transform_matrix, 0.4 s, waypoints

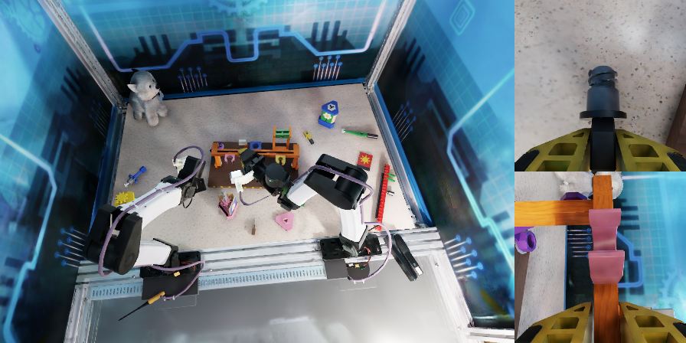R 331 37 146, 80 60 -1, 2 -1 100, 14. L 281 235 50, 52 15 -84, 25 -97 -2, 12. Camera -185 9 982, 46 -2 -89, -9 -100 -2
right matrix: -0.599 0.022 0.801 0.331 0.801 -0.005 0.599 0.037 0.017 1.000 -0.015 0.146; gripper: 0.014
left matrix: 0.816 0.248 0.522 0.281 0.198 -0.969 0.150 0.235 0.543 -0.019 -0.840 0.050; gripper: 0.012

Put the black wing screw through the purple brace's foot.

right matrix: -0.598 0.022 0.802 0.330 0.802 -0.004 0.598 0.037 0.017 1.000 -0.015 0.146; gripper: 0.000
left matrix: 0.859 0.305 0.410 0.285 0.324 -0.946 0.026 0.216 0.396 0.111 -0.912 0.120; gripper: 0.000
